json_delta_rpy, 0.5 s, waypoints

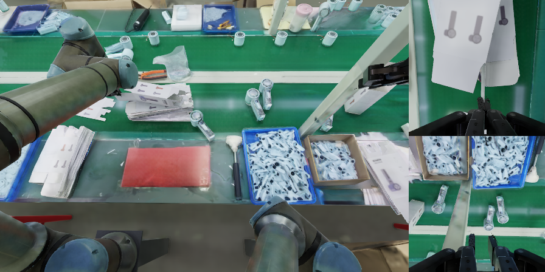R 379 -367 438, 49 0 -87, -1 100 -1, 20. L 599 375 139, 11 6 -99, -99 1 -11, 1. Camera 72 -5 767, 46 2 -89, 1 -100 -1

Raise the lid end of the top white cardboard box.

{"left": {"position": {"x": 4.6, "y": -1.3, "z": 0.7}, "rotation": {"roll": 0.4, "pitch": 4.8, "yaw": 0.7}, "grip": 0.00}}
